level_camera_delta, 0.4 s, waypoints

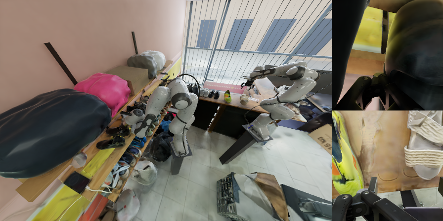R 1186 752 1252, 0 100 0, 87 0 -49, 89. L -434 733 510, -67 74 6, -9 0 -100, 60. Camera 968, 0 69 73, 100 0 0

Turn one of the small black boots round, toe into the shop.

R500500500 L653488448494520467460
